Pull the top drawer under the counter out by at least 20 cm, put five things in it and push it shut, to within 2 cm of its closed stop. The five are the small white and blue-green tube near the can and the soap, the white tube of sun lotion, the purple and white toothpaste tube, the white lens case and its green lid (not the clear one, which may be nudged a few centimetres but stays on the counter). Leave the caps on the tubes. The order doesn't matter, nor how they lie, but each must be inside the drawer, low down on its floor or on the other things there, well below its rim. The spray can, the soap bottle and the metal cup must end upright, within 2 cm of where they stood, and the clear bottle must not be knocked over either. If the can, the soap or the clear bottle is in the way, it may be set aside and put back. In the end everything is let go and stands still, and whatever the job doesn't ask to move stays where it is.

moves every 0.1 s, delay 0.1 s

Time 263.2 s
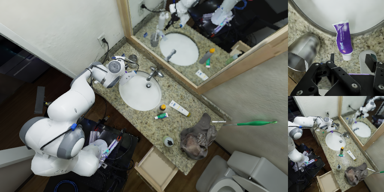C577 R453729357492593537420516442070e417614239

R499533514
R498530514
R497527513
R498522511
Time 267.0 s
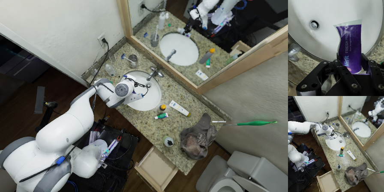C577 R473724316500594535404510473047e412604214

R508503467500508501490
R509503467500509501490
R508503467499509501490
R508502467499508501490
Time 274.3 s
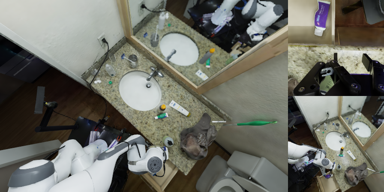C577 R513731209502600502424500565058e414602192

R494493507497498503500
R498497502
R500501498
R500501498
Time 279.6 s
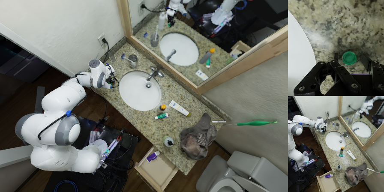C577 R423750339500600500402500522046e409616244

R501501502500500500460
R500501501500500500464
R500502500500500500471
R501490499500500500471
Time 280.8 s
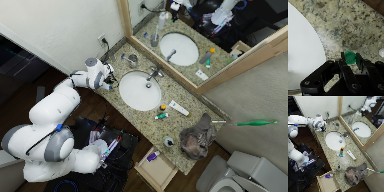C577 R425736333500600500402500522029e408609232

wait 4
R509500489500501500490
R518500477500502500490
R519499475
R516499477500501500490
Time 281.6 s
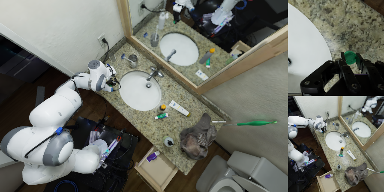C577 R432736326500600500403500524029e408608229

R516501476500502500490
R521501472500502500490
R521500471501502499490
R519500472500502500490
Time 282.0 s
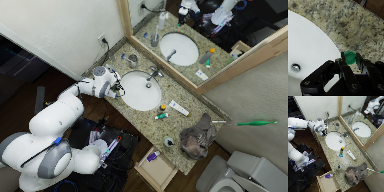C577 R439736316500600500404500527029e409605222

R520501472500502500490
R521500472
R519500471501502499490
R518500471
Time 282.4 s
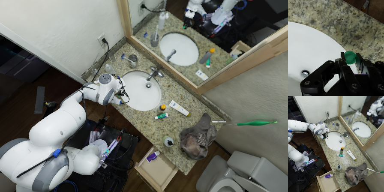C577 R448736304500600500405500530029e410604216

R519500471500502500490
R519500471500503500490
R519501471
R518501471500501499490
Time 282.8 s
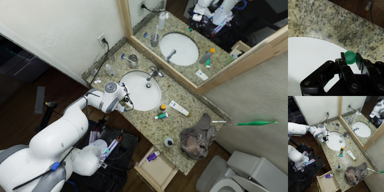C577 R456737292500600500406500533029e410602209

R518501471500502500490
R518500471500502500490
R518500470500502500490
R518500470500502499490
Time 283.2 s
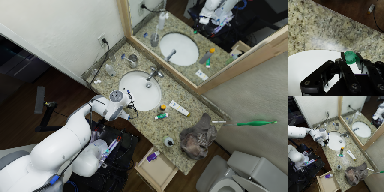C577 R464737280499600500407499536029e409602203

R517501471500502499490
R516501470500502500490
R517501469500503500490
R517500470
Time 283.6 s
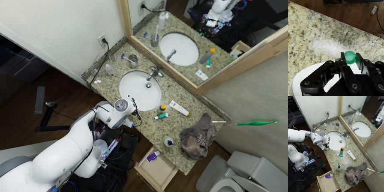C577 R472738267499600500409499540029e409601198

R516501470500502499490
R515501470500503500490
R516501469
R515501469500502500490
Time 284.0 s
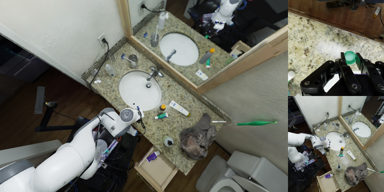C577 R479738255499600500410499543029e408601194

R513501469499503499490
R513501469499502499490
R513501469500502500490
R514501467500503500490
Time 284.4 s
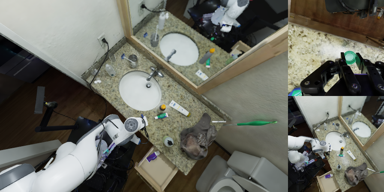C577 R485739242500600500412500547029e408601190

R513501468500503500490
R511501469500502499490
R511502468500502500490
R511502467500503500490
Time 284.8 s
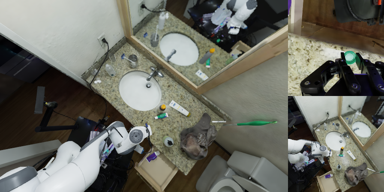C577 R491740228500600500414500551029e407602188

R510501468500503500490
R510501467500503499490
R510502468500503499490
R508502467500503500490
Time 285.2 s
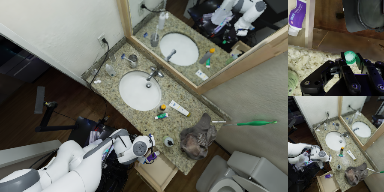C577 R495740214500600501417500556029e407602186

R507503467499503500490
R508502466499503500490
R506502467499503500490
R505503467500503500490
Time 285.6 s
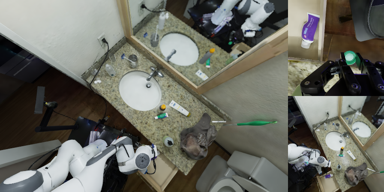C577 R498741202500600500420500559029e407602185

R504503466500503500490
R503503466500503500490
R501503467500504500490
R500503468500504500490
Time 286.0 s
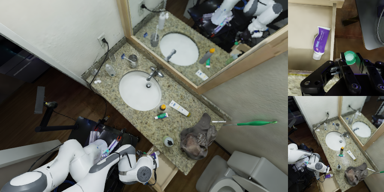C577 R499742186500600500424500565029e409602184

R501508468
R503514469500502500490
R504517471499503500490
R505520476
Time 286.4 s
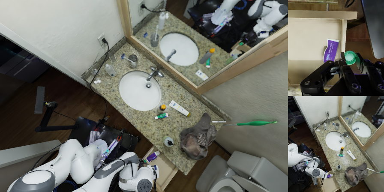C577 R500747172500600500426500568029e416603188

R506524479
R506527479
R507528482
R508529486
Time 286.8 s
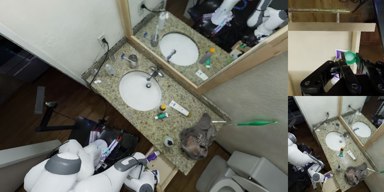C577 R501756164500600499427501568029e430606198

R508529484
R506528489
R505523495
R503519498
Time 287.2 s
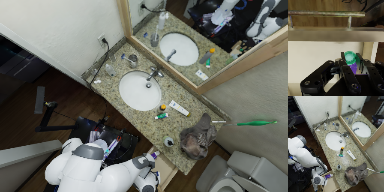C577 R504769158500600499426500568029e447615203

R503516497
R502513498
R501510500
R500508501
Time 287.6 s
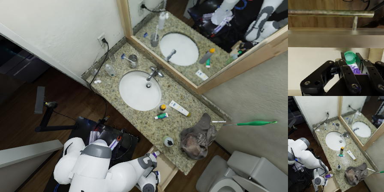C577 R504774156500600499426500568029e452618202

R500508501
R501508500
R501508500
R501508501
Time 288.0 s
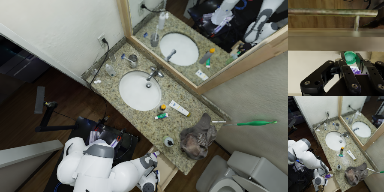C577 R505777156500600499426500568029e455620202

R500505501
R500502501
hold
hold
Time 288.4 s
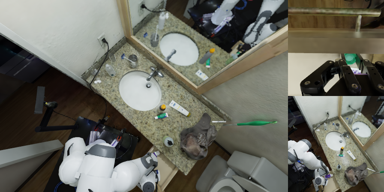C577 R505778156500600499426500568029e456621202

hold
hold
hold
R499500501501500500514
R500501500500500500511
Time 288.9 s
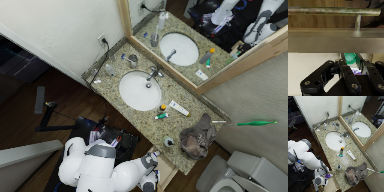C577 R505778157500600500426500568029e455620202

R500486500500500500511
R500472501500500500505
R496456516
R491452527
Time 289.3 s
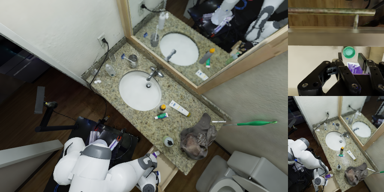C577 R505768158501600501426500568040e446615201

R489455537499496501508
R489459537499492501508
R490462537499490501516
R490462539500489501509
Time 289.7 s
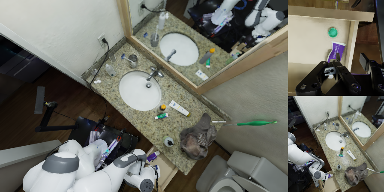C577 R502751174500600501420500559049e422605193

R490462544499489500518e444498452
R490464544499489500510
R491471539498490501517
R492473537499490501509
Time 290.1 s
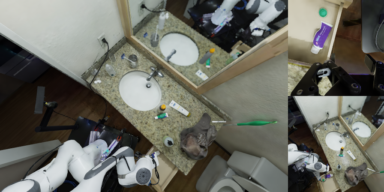C577 R498737191500600501411500546068e403603178

R495482523499494500509
R497491510500498500500
hold
hold
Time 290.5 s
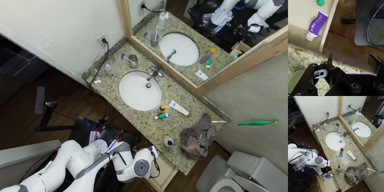C577 R497730200500600500408500539078e398604175

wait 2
R503498508499499500500e505499504
R513492531497495499500e514496513
R522484567495491497500e527493527
R520480607494487496500e534492544
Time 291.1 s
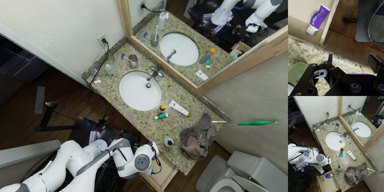C577 R502727214503600497405504531078e402603181

R502480643495483496500e532494557
R469484670497479496500e524498566
R472492601498488498500e512500540
R445498603499488500500e504503541
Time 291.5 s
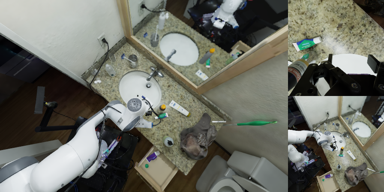C577 R492721276510599493401511505078e411602202

R403499630502479501500e495507549
R406503615501485502500e496506546
R391514591499487504500e491510547
R374508579502481506500e483511539
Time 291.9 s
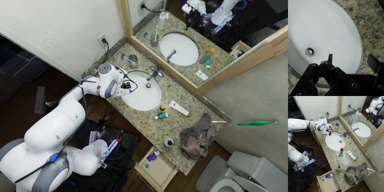C577 R459722314510599497402509483078e409604218

R381506563501487504500e481508530
R399511535499492503500e482509526
R429507522500490505500e489508518
R405506521500491505500e484508518
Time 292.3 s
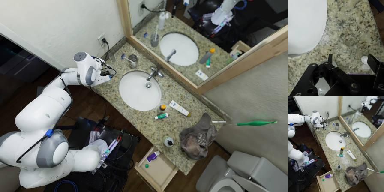C577 R407725339501600501408501460078e403608229

R458506507e492505510
R517500501
R512499500
R493501499
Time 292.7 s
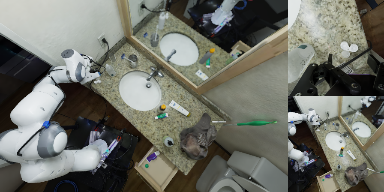C577 R397726341500600500409500458078e401609232

R497501499
R504501500
R502501500
hold
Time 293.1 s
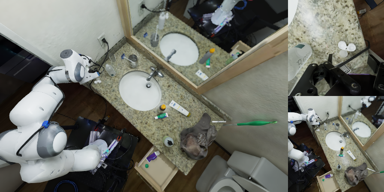C577 R396726340500600500409500458078e400609233

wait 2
R499515501
R497530502500501500500
R496534503
R496531503
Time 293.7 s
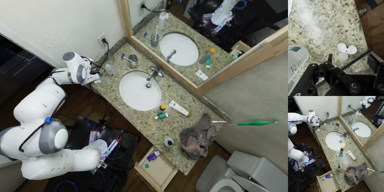C577 R395736341500600500409500459078e400612237

R497528501
R498531501500501500500
R499527502
R500519502
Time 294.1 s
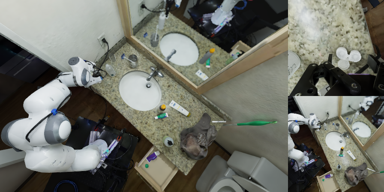C577 R394748341500600500409500460078e399615243

R500509501
R500504501
R500501501
R500501500
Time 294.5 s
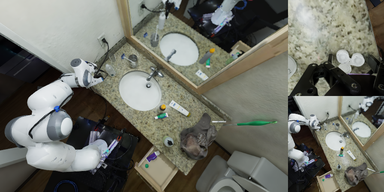C577 R394751341500600500409500460078e399617245

R500502500500500500460
R500502500500500500460
R500501501500500500460
R500500500500500500460
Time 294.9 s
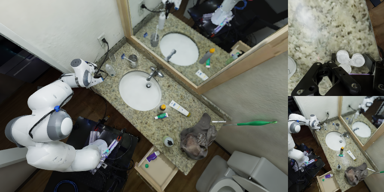C577 R394751341500600500409500460059e399617245

R500500500500500500460
R500501500500500500460
R500488497500500500460
R499476494
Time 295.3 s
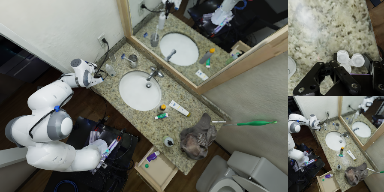C577 R394751341500600500409500460059e399616244

R501465486
R502464480
R502478484
R502490491
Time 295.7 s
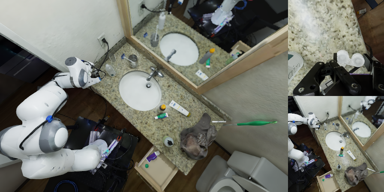C577 R395736335500600500409500460059e400610235

hold
hold
hold
hold
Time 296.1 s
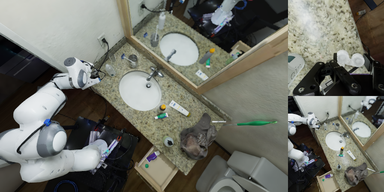C577 R395736334500600500409500460059e400609232

R511500491500502500490
R523501481500505500490
R524501479500505500490
R520501480500504500490
R520502480500504500490
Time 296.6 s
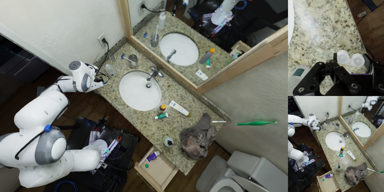C577 R403737327500600499406500466059e402607227

R527501477500505500490
R527500476501504500490
R524501477500504500490
R524502477500504500490
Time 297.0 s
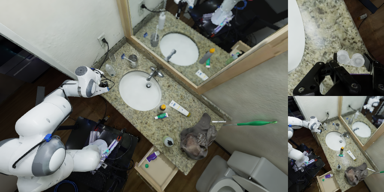C577 R415737317500600500404500472059e404605221

R525501477500503500490
R525501477501503500490
R525501476501504500490
R525502476500504500490
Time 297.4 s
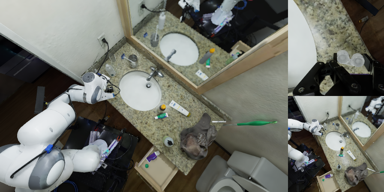C577 R426738308500600500402500478059e406603215

R525501476500503500490
R524501477500503499490
R524501476500504499490
R524501475500504500490
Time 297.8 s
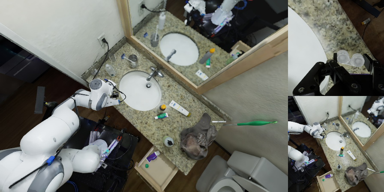C577 R435739299500600500401500483059e407602209

R525501476500504500490
R524501476500504500490
R523502475500504499490
R523502475500503499490
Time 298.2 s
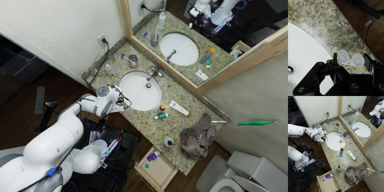C577 R446739288500600500400500491059e408601204

R524501474500504500490
R524501475500504500490
R523501475500504500490
R521501475500504499490
